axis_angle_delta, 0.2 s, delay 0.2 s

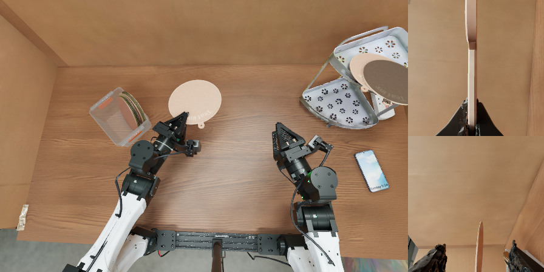R 342 -175 315, 91 39 -10, -10 -3 -100, 49. L 393 100 300, 86 -49 -13, -20 -10 -98, 4. Camera 152 -10 945, 27 7 -96, 3 -100 -6

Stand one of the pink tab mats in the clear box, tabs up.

right position: 0.5 -10.0 2.9; rotation: -0.18 0.37 -0.91 8.7; gripper: 5.3
left position: 4.1 4.8 2.0; rotation: -0.60 0.40 0.69 26.0; gripper: 0.0
